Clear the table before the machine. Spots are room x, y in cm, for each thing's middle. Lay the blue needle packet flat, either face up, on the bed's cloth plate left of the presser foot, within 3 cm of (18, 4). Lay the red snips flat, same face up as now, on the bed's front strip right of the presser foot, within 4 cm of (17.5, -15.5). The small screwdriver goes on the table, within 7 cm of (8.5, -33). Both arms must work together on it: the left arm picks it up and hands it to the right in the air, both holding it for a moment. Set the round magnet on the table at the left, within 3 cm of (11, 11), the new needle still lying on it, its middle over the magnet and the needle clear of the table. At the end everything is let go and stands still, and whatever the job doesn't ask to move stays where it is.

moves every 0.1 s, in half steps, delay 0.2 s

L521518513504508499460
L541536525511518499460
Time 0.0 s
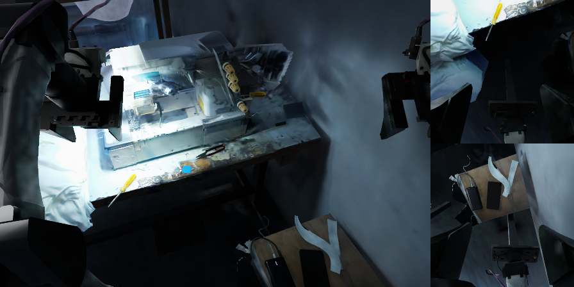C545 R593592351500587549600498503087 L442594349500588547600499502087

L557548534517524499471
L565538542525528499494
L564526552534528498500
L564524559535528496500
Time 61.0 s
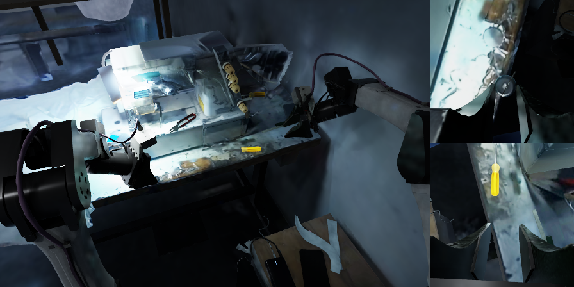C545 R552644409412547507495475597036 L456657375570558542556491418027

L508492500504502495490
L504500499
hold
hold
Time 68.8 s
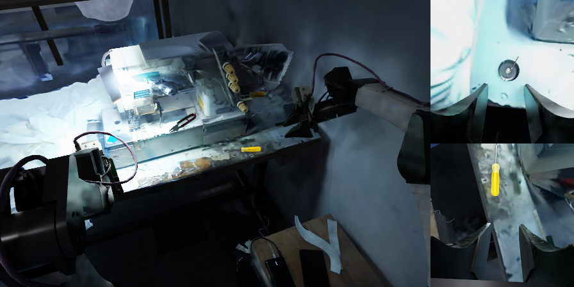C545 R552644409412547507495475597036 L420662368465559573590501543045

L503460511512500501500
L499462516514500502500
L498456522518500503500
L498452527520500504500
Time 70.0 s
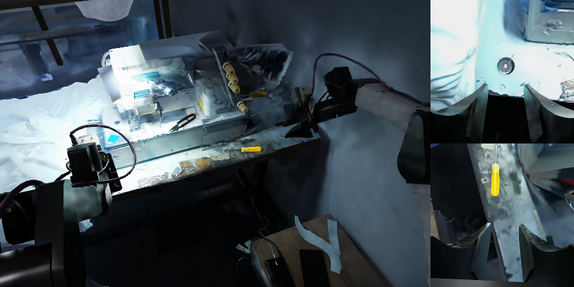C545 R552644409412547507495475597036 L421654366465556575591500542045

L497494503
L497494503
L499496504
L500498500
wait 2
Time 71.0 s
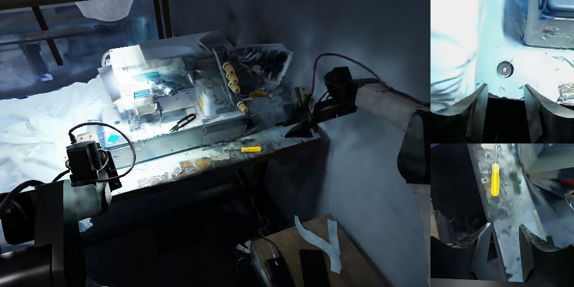C545 R552644409412547507495475597036 L421653367465554576591500542045

L502504499
L501504498
L501504498
L501504498
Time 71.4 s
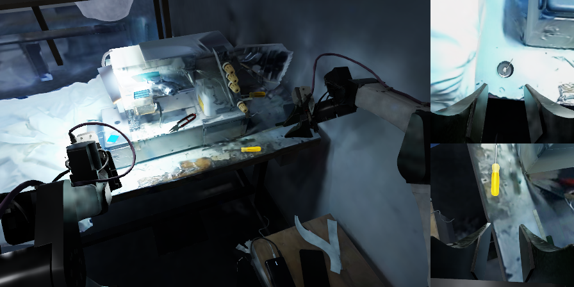C545 R552644409412547507495475597036 L421653367465554576591500542045

L502504499
L501504498
L501504498
L501504498
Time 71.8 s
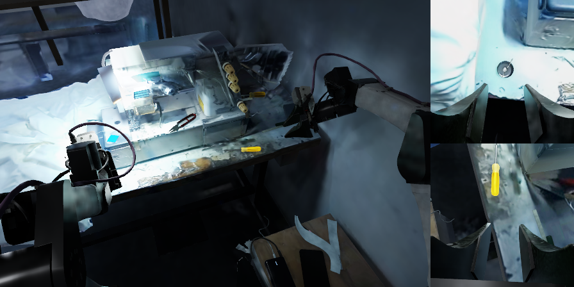C545 R552644409412547507495475597036 L421653367465554576591500542045

L501504498
L501504498
L501504498
done
